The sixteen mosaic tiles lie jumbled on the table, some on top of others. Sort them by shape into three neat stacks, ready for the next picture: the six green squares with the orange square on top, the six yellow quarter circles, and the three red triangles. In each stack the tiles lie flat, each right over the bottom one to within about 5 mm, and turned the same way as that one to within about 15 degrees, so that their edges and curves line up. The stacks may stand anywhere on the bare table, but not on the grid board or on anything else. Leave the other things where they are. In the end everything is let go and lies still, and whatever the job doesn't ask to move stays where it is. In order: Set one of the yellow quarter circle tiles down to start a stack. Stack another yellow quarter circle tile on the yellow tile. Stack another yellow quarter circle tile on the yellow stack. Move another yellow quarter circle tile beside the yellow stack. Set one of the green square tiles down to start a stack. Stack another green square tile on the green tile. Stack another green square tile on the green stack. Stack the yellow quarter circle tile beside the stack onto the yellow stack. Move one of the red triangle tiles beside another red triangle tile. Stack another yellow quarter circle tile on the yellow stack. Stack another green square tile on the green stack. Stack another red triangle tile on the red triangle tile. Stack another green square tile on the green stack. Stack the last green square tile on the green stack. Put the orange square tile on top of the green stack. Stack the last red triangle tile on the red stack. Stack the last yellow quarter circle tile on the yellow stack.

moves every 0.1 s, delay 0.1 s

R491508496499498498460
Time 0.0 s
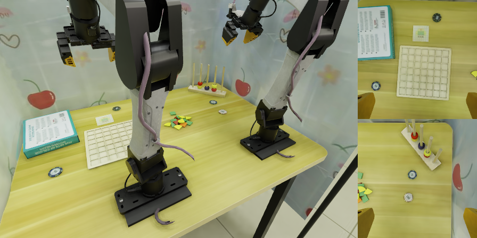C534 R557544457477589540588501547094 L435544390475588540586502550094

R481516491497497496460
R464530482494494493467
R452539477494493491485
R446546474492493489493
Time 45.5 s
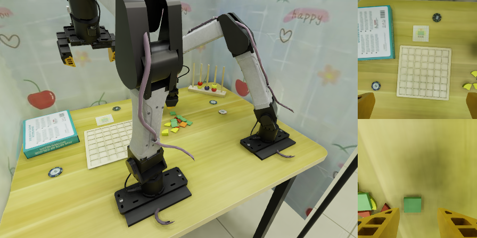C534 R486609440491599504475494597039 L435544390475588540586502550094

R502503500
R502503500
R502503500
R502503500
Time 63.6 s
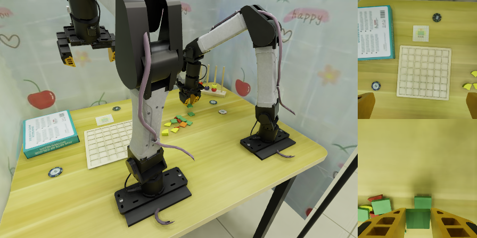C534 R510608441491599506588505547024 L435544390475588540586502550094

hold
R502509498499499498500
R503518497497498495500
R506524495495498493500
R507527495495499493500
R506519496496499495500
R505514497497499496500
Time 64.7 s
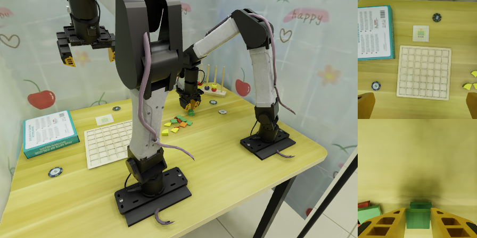C534 R511615440498600501588501547024 L435544390475588540586502550094

R502506499
R502506499
R502505499
R501503499
R501502500
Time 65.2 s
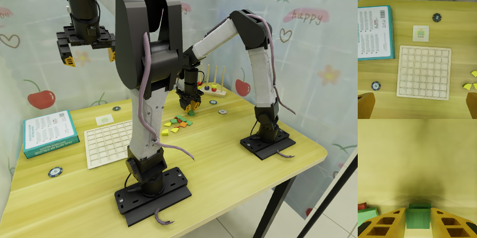C534 R511616440499600500588501547024 L435544390475588540586502550094

hold
hold
hold
hold
R501500500500500500517
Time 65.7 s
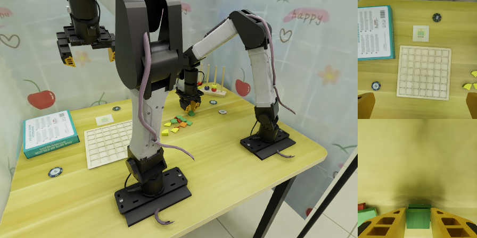C534 R512616440500600500588500548024 L435544390475588540586502550094

R501500500500500500517
R501500500500500500510
hold
hold
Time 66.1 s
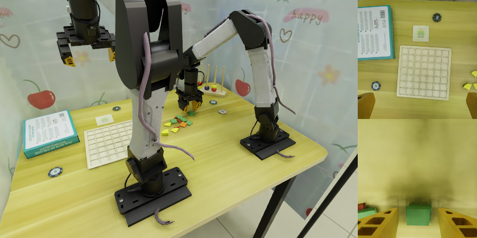C534 R512616440500600500588500548040 L435544390475588540586502550094

hold
R499494501501500502500
R497487502503500504500
R495479504504500506500
R493471505506500509500
R489471501506491508500
R487477495505482506500
R479485485505463503500
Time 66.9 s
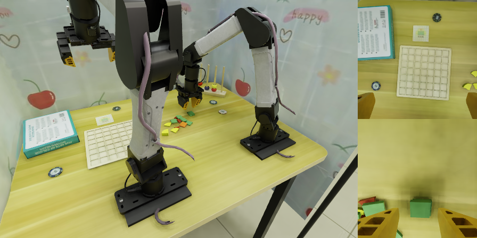C534 R510611440495600503585503553040 L435544390475588540586502550094

R471486478506448502500
R466486475507438502500
R465489475507434501500
R468493475507432500500
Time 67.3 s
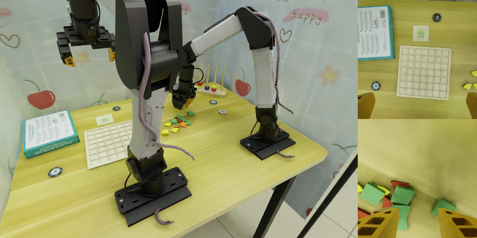C534 R501609433492600504551501586040 L435544390475588540586502550094

R468497475507431499500
R474498480506442499500
R479497485505452499500
R487497494504470500500
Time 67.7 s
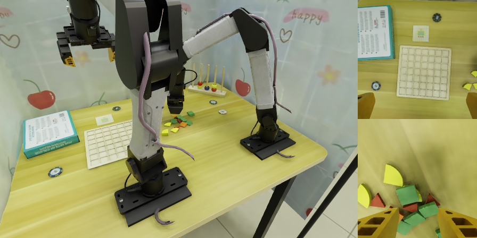C534 R492609424491600503483496598040 L435544390475588540586502550094

R491497499503483501500
R495497501502492501500
R496497501501496500500
R496497501
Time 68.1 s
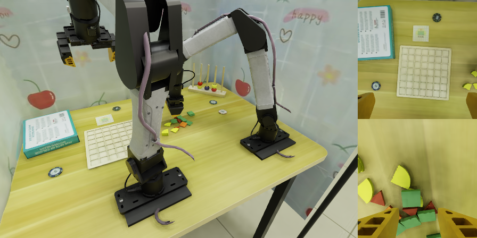C534 R491609423491600503470495595040 L435544390475588540586502550094

R495497501
R496498501
R498499500
hold
